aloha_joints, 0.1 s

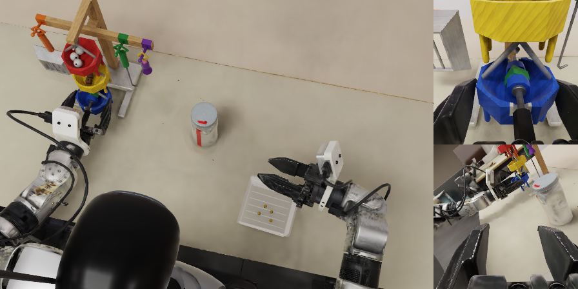R joints -20 -56 -5 4 60 42 74, 258 -139 152, 20 98 -10, 82 -22 -54, 44. L joints -6 50 -22 0 -48 -15 18, 349 228 65, 99 -1 -12, -1 -100 -2, 64. Camera -22 -115 992, 34 8 -94, 24 -97 0
[-0.108, 0.878, -0.389, -0.006, -0.836, -0.263, 0.306, 0.78, -0.351, -0.977, -0.084, 0.065, 1.042, 0.735, 1.287, 0.54]

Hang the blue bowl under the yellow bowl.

[-0.115, 0.869, -0.390, 0.003, -0.850, -0.257, 0.296, 0.28, -0.351, -0.977, -0.084, 0.065, 1.042, 0.735, 1.287, 0.54]
